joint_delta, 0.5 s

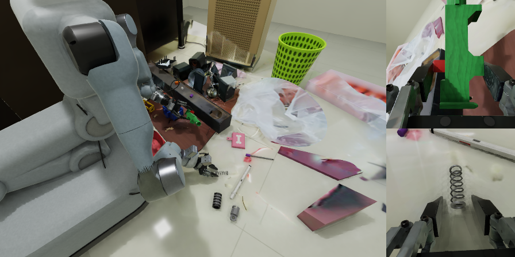R joints -65 53 -31 81 67 33 62, 315 -351 3, 60 -49 -63, -64 -77 0, 40. L joints 3 -62 113 -75 -11 -23 -47, 401 -27 136, 41 -86 -29, -68 -8 -73, 57. Camera -97 -660 893, 43 53 -74, 77 -63 0

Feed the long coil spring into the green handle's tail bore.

R492507519493494492491499 L500500500500500500500460
